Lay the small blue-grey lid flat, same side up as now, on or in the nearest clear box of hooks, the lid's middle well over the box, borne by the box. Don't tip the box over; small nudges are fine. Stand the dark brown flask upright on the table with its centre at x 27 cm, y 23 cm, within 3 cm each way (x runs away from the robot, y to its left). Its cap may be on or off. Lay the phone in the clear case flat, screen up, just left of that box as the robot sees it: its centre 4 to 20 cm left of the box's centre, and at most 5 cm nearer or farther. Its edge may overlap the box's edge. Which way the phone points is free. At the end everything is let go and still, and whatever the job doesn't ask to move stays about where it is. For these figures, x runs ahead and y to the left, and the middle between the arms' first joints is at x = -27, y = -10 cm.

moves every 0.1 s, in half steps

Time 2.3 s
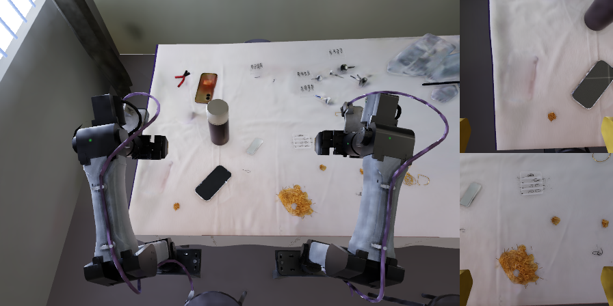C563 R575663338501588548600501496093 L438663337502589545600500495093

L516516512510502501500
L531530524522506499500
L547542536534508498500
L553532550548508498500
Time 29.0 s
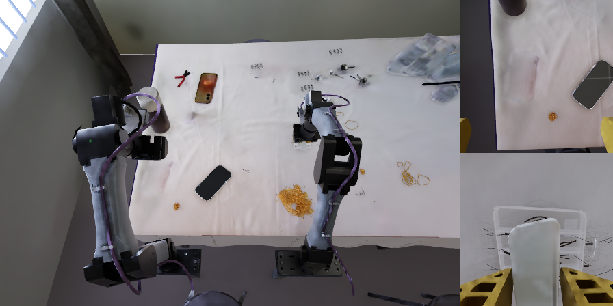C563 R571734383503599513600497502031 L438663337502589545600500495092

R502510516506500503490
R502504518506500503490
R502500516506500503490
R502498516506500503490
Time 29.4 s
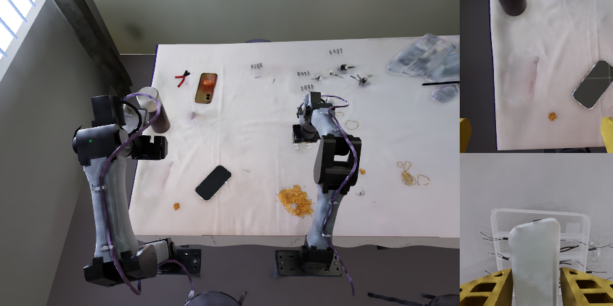C563 R571735383503599514600497502031 L438663337502589545600500495092

R502498514504502503490
R502496514504502503490
R502496514504502503490
R502494512
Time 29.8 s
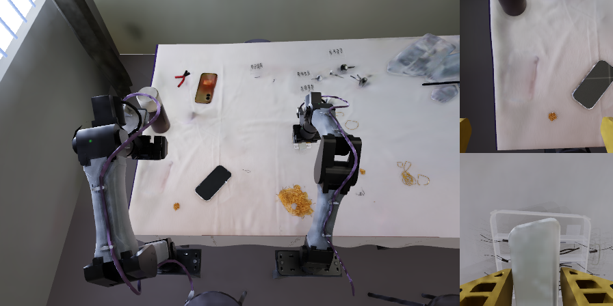C563 R571736383501599514600498502031 L438663337502589545600500495092

R502494512
R501494510
R501494510
R501494506
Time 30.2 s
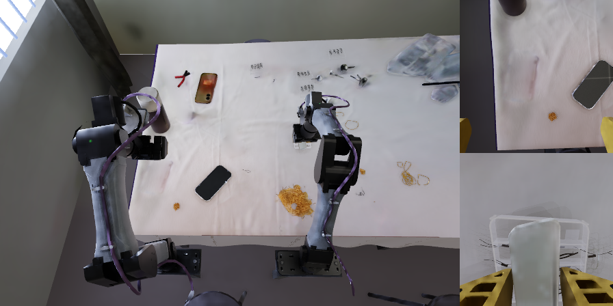C563 R571736384501599515600499502031 L438663337502589545600500495092

R501494504
R500496502
R500496502
R500496502
R500496502
R500496502
R500496502
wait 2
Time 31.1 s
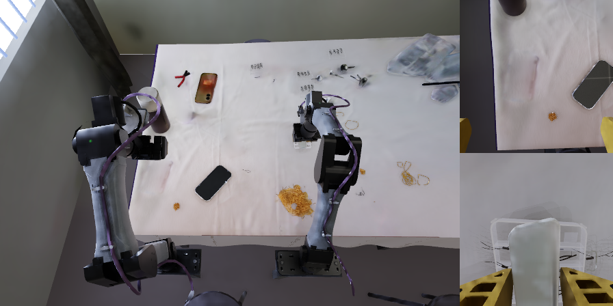C563 R571735385501599516600499502031 L438663337502589545600500495092

hold
hold
R500498498500500500532 L518524500498508500500
R500498498500500500532 L534548500498516500500
R500478498500500500520 L550574498498524500500
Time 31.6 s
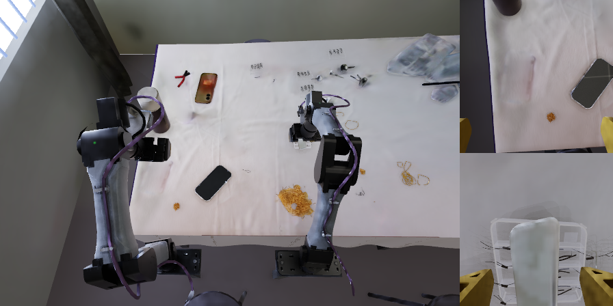C563 R571735385501599516600499502061 L441667337504590544600500491092

R500458498 L554584497498526500500
R500440498 L551578503500526500500
R501422480500500500500 L549572508502528500500
R501410462500500500500 L552572509504528501500
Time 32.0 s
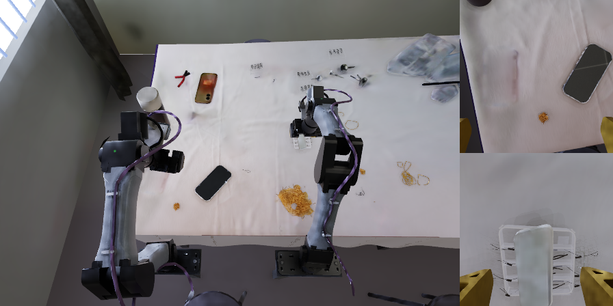C563 R571730387501598518600498502062 L448678336508591541598499481092

R501396447502500502500 L553574507504530499500
R500406456 L541556505504524499500
R499414446504500501531 L539554507504524499500
R499428434502500500531 L547558506504526499500
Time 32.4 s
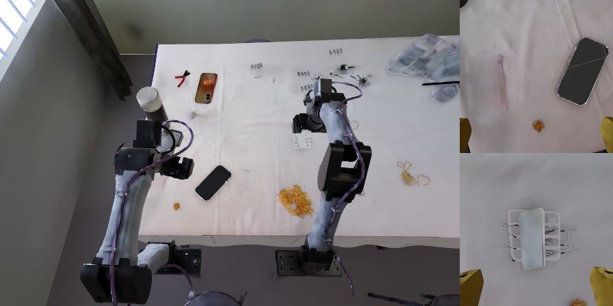C563 R572716384501597523600499501077 L454687336512591541596500471092

R498428420502500500516 L556572499502530500500
R499438434 L544558498500524498500
R499434434504500501500 L542556501502524498500
R501438431504500501500 L547560502504526498500
